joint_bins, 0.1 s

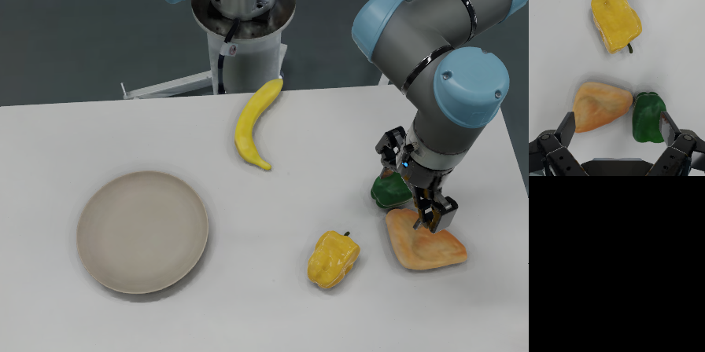R joints 136 -112 -81 -77 89 98, 547 358 155, 0 -3 -100, -80 -61 1, 89. Camera 962 214 970, -45 -7 -89, -18 98 1

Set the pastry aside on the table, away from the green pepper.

130 123 130 131 128 146 255
